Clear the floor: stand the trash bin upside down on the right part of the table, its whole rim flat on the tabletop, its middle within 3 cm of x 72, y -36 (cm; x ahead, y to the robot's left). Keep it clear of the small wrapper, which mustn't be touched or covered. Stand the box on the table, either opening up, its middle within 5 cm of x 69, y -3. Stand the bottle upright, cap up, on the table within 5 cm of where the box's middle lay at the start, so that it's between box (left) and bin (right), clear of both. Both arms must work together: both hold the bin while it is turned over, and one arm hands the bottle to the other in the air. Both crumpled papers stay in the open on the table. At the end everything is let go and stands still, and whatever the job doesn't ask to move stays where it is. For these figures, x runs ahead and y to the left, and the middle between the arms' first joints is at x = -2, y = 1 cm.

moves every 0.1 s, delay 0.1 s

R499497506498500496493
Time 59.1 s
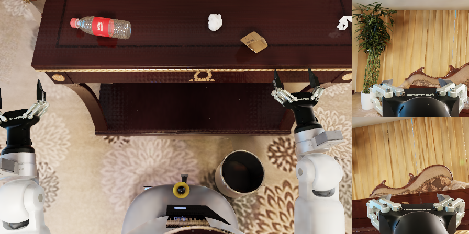C569 R584667358489494599599511512103e589698197 L401652340485490598599493514103e425688180

R498494512496500492493
R493484526493498484487
R489479536490496477491
R483478540490494472487
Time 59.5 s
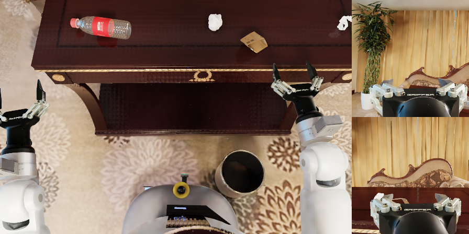C569 R583666365487507599599496513093e599695207 L401652340485490598599493514103e425688180

R479487539489494471491e574447576
R478501530489493474488e583418562
R481513519490491474492
R484526511489491476495
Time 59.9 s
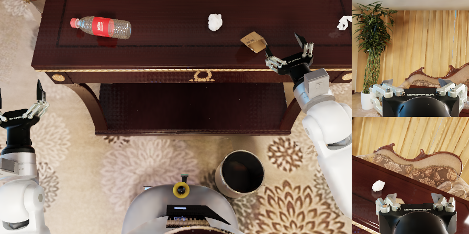C569 R575663378485529594590464526079e627674233 L401652340485490598599493514103e425688180

R486526507490492479500e531420538
R490527503492493481500
R492527500493493483500
R495520499495495489500
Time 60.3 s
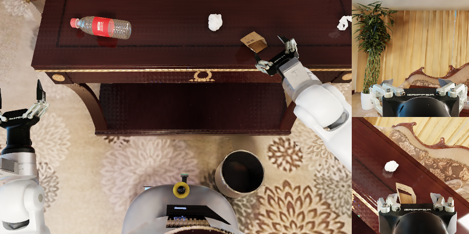C569 R569674381485546587574446541076e640646245 L401652340485490598599493514103e425688180

R499511500497497493500
R501505500499499497500
hold
hold
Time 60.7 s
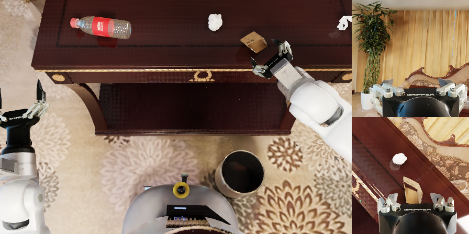C569 R569679380485551585567442547076e641638250 L401652340485490598599493514103e425688180

hold
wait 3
R498504506
R496509513500498500500
R493516523499497500500
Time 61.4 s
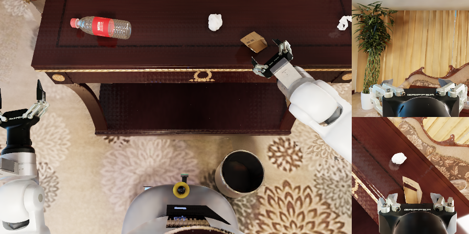C569 R568680382485551585567442547076e640639251 L401652340485490598599493514103e425688180

R493521530499497500500
R493520529e489504524
R496518525e490501522
R498511518
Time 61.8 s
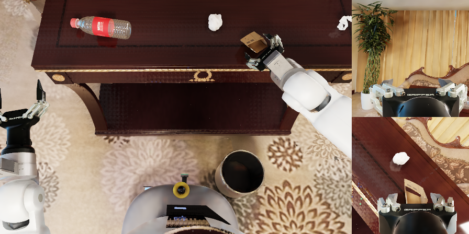C569 R565687392482551584565443550076e637642258 L401652340485490598599493514103e425688180

R498507512
R499503505
R498501501
hold
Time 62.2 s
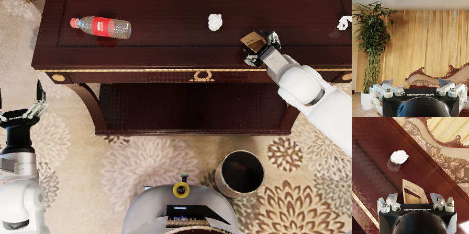C569 R565689396482552584565443549076e635643262 L401652340485490598599493514103e425688180

hold
R499501500500500500460
R499501500500500500460
R500501500500500500460
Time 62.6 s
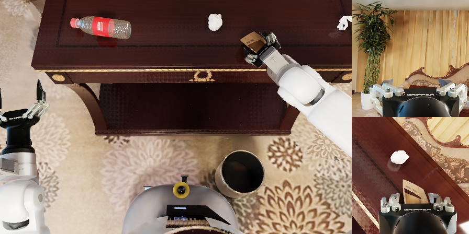C569 R565689397482551584565442549060e635643262 L401652340485490598599493514103e425688180

R499502499499500500460
R499502499500500500460
R499502499500500500460
R499497499
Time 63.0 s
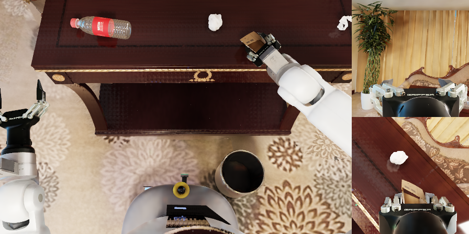C569 R565689397482551584565442549052e635642262 L401652340485490598599493514103e425688180

R499492499500498500490
R493478501502489497490
R489466504505481494490
R483462508507474490490
R477467509507468486490
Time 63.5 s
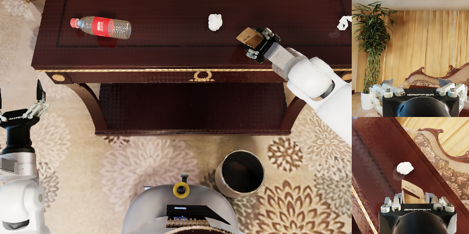C569 R559681396467551580550438560052e636638263 L401652340485490598599493514103e425688180

R472474511507468482490
R470479513507469479490
R466486511506471476490
R469488513507473474490
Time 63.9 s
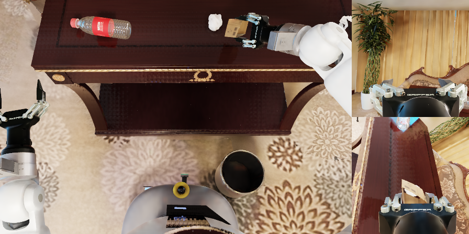C569 R546674398447559562498427568052e631631274 L401652340485490598599493514103e425688180

R467492512507475471490
R468495512508477469490
R467498510509480467490
R470502510510482466490
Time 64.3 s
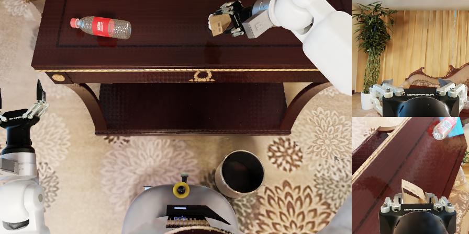C569 R533674402458577549444436552052e617621291 L401652340485490598599493514103e425688180

R469506508510484465490e449481532
R472510508511486463490e445485529
R472514505512489464490
R476517504514491464490
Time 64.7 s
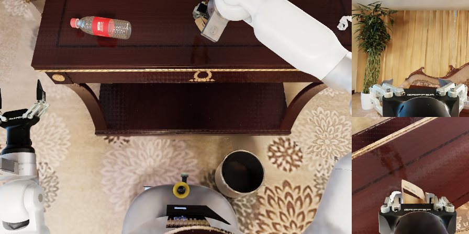C569 R523678406491584553409471531052e597614305 L401652340485490598599493514103e425688180

R484520503512494471490
R488522501509496479490
R497520502505498488490
R498521500501499496490
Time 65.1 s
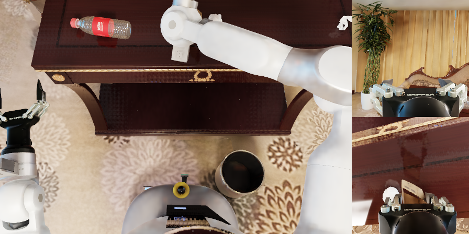C569 R517685407517575564402504521052e579612311 L401652340485490598599493514103e425688180

R501513502
R500508502
R498503501501500500525
R499500501501500500525
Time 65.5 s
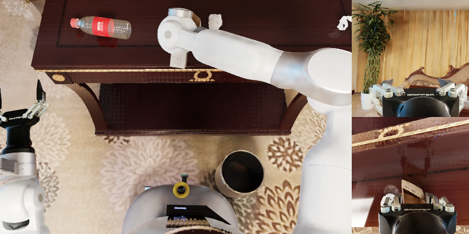C569 R517690407519574564403506521053e577614312 L401652340485490598599493514103e425688180

R499499501500499500522
R499499501500499500507
R499498501
R499498501
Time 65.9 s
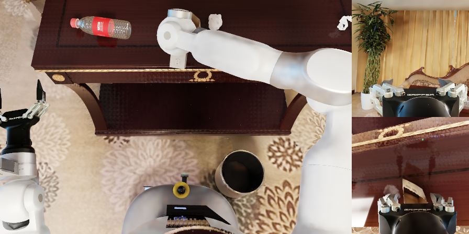C569 R516691407519574565402507521075e577614312 L401652340485490598599493514103e425688180

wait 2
R499495497
R498490493
R497480483500501501500
R497473474
R503473463497500505500
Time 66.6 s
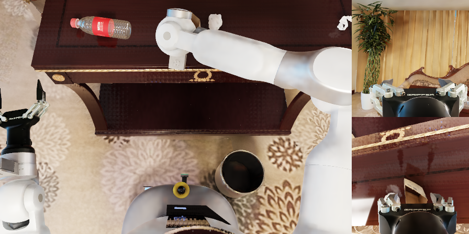C569 R516686402519574564403507522075e580611311 L401652340485490598599493514103e425688180

R510478455495501509500
R525491449493503513500e553485479
R529504443490504515500e561492473
R538519445489506515500
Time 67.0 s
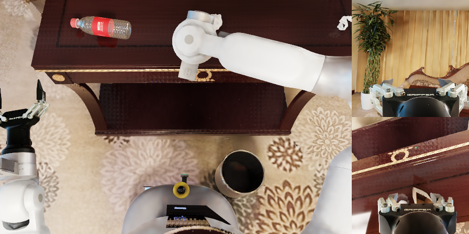C569 R522681384510582557404493526075e596607304 L401652340485490598599493514103e425688180

R535529446489506516500
R535542446489508515500
R533546448489509515500
R530551450489509514500
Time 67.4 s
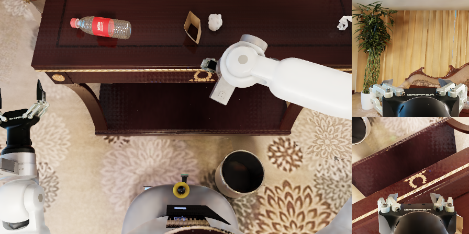C569 R536693363495589545411476538075e619613288 L401652340485490598599493514103e425688180

R532554453489511513500
R530557453488512512500
R530558455489513511500
R529559457489514509500
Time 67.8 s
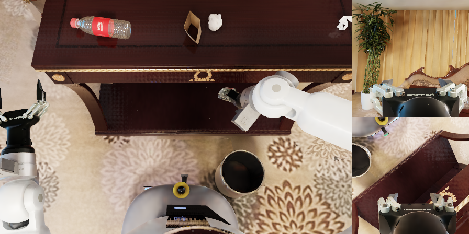C569 R547713345483592535424465555075e633623271 L401652340485490598599493514103e425688180

R529561456489515508500
R527562458490515507500e513520468
R528563457489515506500e510520471
R526563460490516505500
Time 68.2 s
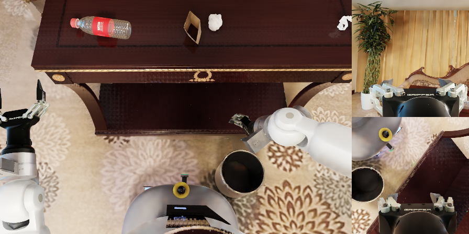C569 R557737328478594527442465574075e640630257 L401652340485490598599493514103e425688180

R527563462490517504500
R526565460490517502500
R528566461491517500500
R524566460491516499495
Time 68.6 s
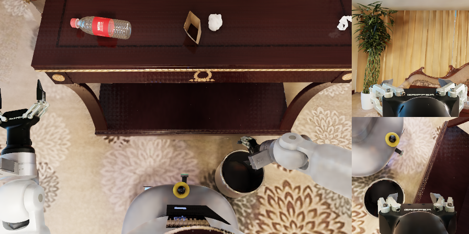C569 R566761314478595521464472589075e640637252 L401652340485490598599493514103e425688180

R524566460490516498495
R522566462491516497500e491533498
R523567464492516496500e489537497
R520567464492516495500
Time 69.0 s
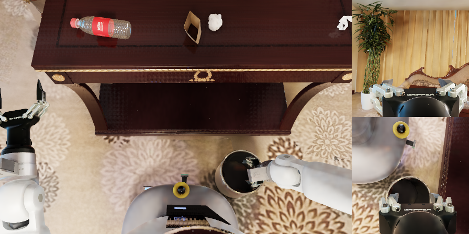C569 R574787299484598515486483597071e637648252 L401652340485490598599493514103e425688180

R520568466492515493500
R516566470492513492500
R516566473492513492500
R512553481495510493500
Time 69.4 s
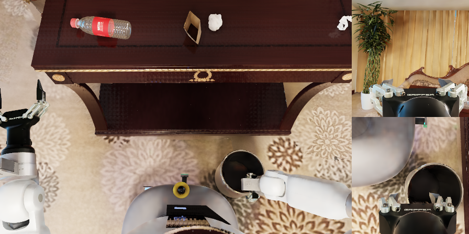C569 R579813286494600506506495600071e630664254 L401652340485490598599493514103e425688180

R511541486496507494500e479531496
R506523492497504497500
R503510496499502498500
R502503499
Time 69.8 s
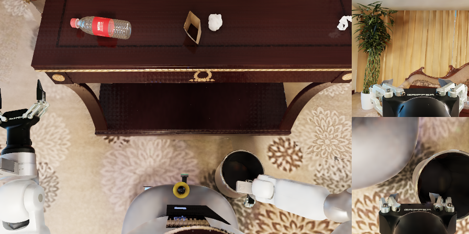C569 R582827282500600501514499599071e622674254 L401652340485490598599493514103e425688180

R499502498
hold
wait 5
R499507502
R498514504
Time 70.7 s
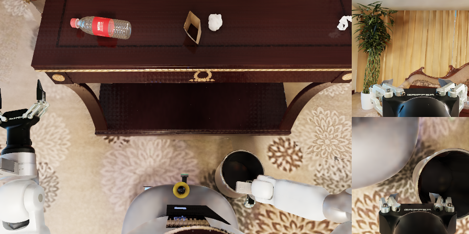C569 R582828282501600501514499599071e621676254 L401652340485490598599493514103e425688180

R496528506
R497539507
R499544504
R504543502
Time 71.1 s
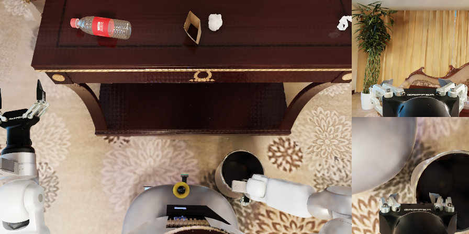C569 R580840284500600501514499599071e612684256 L401652340485490598599493514103e425688180

R507539500
R507536499
R507527499
R506520499
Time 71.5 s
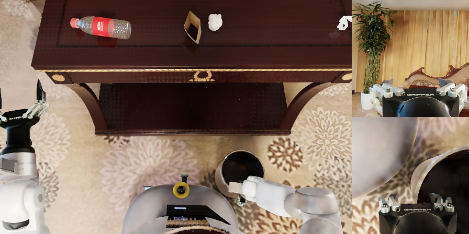C569 R579855285500600501514499599071e598694257 L401652340485490598599493514103e425688180

R506510500
R504503500
R502500500
hold
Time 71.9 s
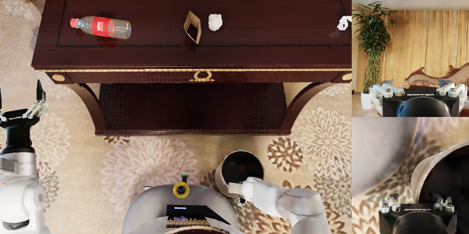C569 R581858285501600501514499599071e591697256 L401652340485490598599493514103e425688180

hold
R500499500500500500475 L505503499500502500500
R500499500500500500475 L511506499500504500500
R501499499500500500462 L522515497500509501494
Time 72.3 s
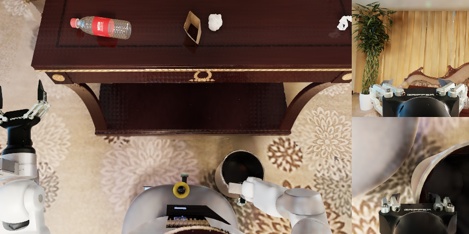C569 R581858284501600501514499599058e592697256 L402652340487490599599493512103e425687179

R501500499500500500475 L531521496500513501494e493481482
R501500500500500500472 L536528495499515502492e489479482
R500499499500500500483 L542529495499517502495
R499498499500500500476 L543531494499518503494
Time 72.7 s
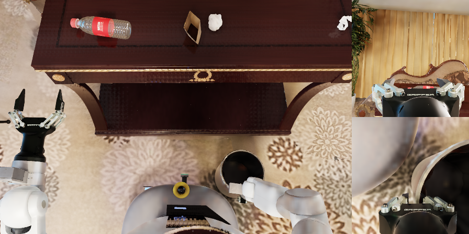C569 R581858284501600501514499599020e592697256 L416659337507488599600495492096e423681173

R499497500500500500483 L543530493499518504500
R499494500500500500492 L543530493499519504495
R500492503501500500494 L544529492499519504500
R501484505502505500494 L542530492499519506495
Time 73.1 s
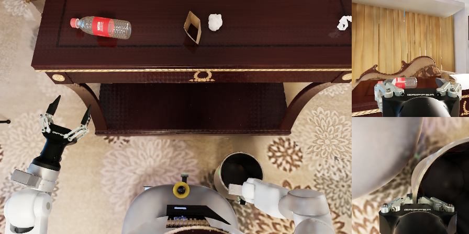C569 R580857282501600500514500599007e595695255 L435670333535489593594501465091e417677173

R500477507503510500494 L543529491500519506500
R497472507505519500494 L543528492500520507494
R493470506506526500494 L543527491500520507500
R491469504507531501494 L542526491501520508494
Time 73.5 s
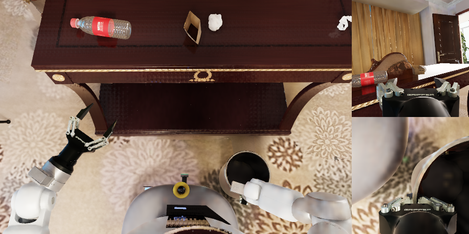C569 R582848283503600503535496594007e605691251 L454681329561493579579510440085e408676178

R491469504507534502494 L543527490501520509500
R493468510507535503494 L544527490501520510494
R495467516506535503494 L545527489501521511500
R497466523505535504494 L544526488501521512495
